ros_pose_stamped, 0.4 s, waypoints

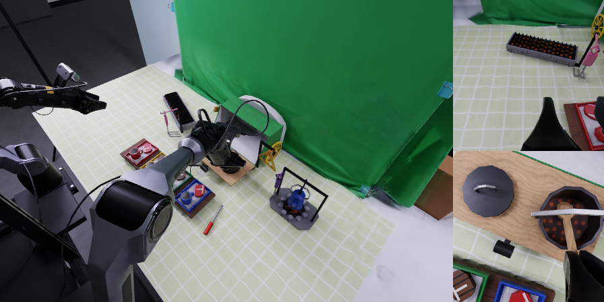R 439 -101 106, 33 15 -93, 40 -92 0, 6. L 251 305 216, 83 3 -56, 3 -100 0, 44. Camera 125 -444 698, 45 48 -75, 74 -68 0
right_pose: {position: {x: 0.4390, y: -0.1009, z: 0.1056}, orientation: {x: -0.962, y: -0.202, z: -0.182, w: 0.037}}
right_gripper: {position: 0.0059}
left_pose: {position: {x: 0.2512, y: 0.3053, z: 0.2156}, orientation: {x: -0.884, y: -0.016, z: -0.468, w: 0.007}}
left_gripper: {position: 0.0438}

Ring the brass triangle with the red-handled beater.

right_pose: {position: {x: 0.4390, y: -0.1009, z: 0.1056}, orientation: {x: -0.960, y: -0.201, z: -0.190, w: 0.038}}
right_gripper: {position: 0.0241}
left_pose: {position: {x: 0.2517, y: 0.3060, z: 0.2136}, orientation: {x: -0.886, y: -0.014, z: -0.463, w: 0.007}}
left_gripper: {position: 0.0443}
